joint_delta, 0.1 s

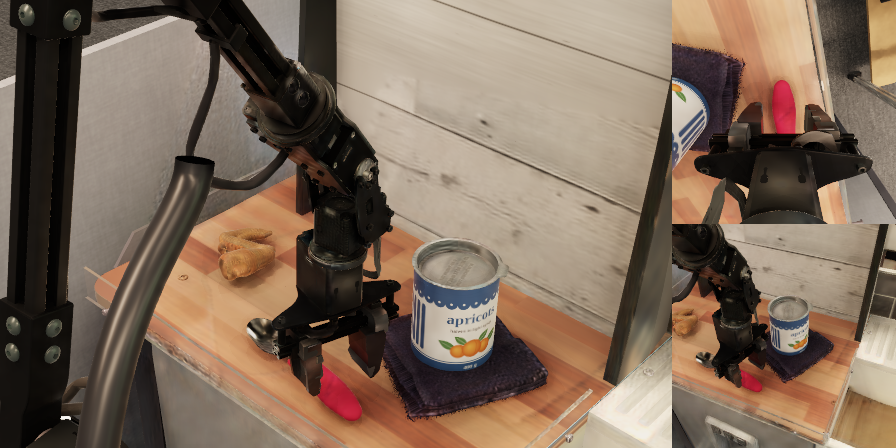R joints 11 13 40 0 39 -68, 248 51 38, -3 -1 -100, -98 19 3, 36. Camera -148 -392 549, 56 62 -55, 75 -67 0

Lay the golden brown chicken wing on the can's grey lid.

R575501457504528703501
